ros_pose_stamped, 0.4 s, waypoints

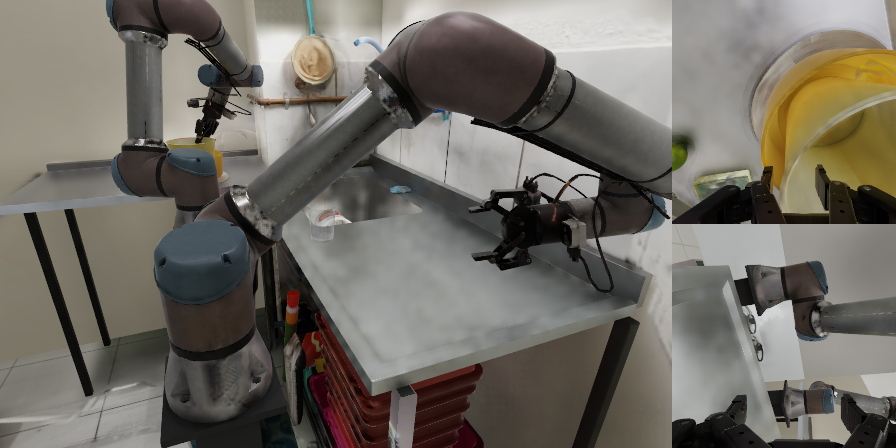R 478 -230 151, -89 41 -18, -11 19 98, 88. L 40 890 171, -44 13 -89, -51 -85 12, 44. Camera 8 -755 442, 33 87 -38, 94 -35 0
right_pose: {position: {x: 0.4777, y: -0.2301, z: 0.1508}, orientation: {x: 0.371, y: -0.673, z: -0.515, w: 0.380}}
right_gripper: {position: 0.0876}
left_pose: {position: {x: 0.0403, y: 0.8897, z: 0.1706}, orientation: {x: -0.933, y: 0.274, z: 0.234, w: 0.002}}
left_gripper: {position: 0.0441}

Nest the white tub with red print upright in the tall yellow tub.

right_pose: {position: {x: 0.4778, y: -0.2302, z: 0.1509}, orientation: {x: 0.370, y: -0.673, z: -0.515, w: 0.380}}
left_pose: {position: {x: 0.0660, y: 0.8799, z: 0.2219}, orientation: {x: -0.933, y: 0.274, z: 0.234, w: 0.004}}
left_gripper: {position: 0.0439}
